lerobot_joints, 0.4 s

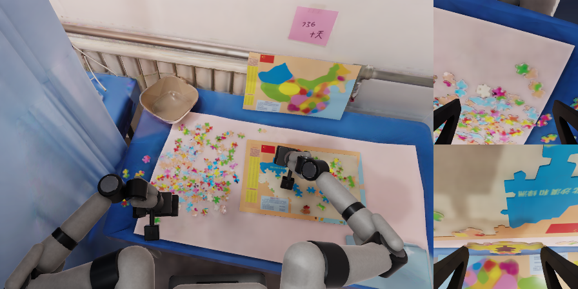R joints -24 58 -35 -105 -88 -28 -46, 526 -291 45, 57 -15 -81, 27 96 0, 70. L joints -4 74 -7 -141 -23 -51 -91, 306 178 109, -2 -2 -100, 0 100 -2, 89. Camera -3 6 1101, 49 -2 -87, -4 -100 0
{"right_j1.pos": -24.5, "right_j2.pos": 57.8, "right_j3.pos": -34.7, "right_j4.pos": -104.9, "right_j5.pos": -87.6, "right_j6.pos": -28.0, "right_j7.pos": -45.7, "right_grip.pos": 77, "left_j1.pos": -4.1, "left_j2.pos": 73.6, "left_j3.pos": -7.4, "left_j4.pos": -140.7, "left_j5.pos": -23.2, "left_j6.pos": -50.6, "left_j7.pos": -91.4, "left_grip.pos": 99}

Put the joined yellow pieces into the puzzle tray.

{"right_j1.pos": -23.1, "right_j2.pos": 55.7, "right_j3.pos": -34.9, "right_j4.pos": -102.3, "right_j5.pos": -90.8, "right_j6.pos": -27.3, "right_j7.pos": -44.0, "right_grip.pos": 73, "left_j1.pos": -4.1, "left_j2.pos": 73.6, "left_j3.pos": -7.4, "left_j4.pos": -140.7, "left_j5.pos": -23.2, "left_j6.pos": -50.6, "left_j7.pos": -91.4, "left_grip.pos": 99}
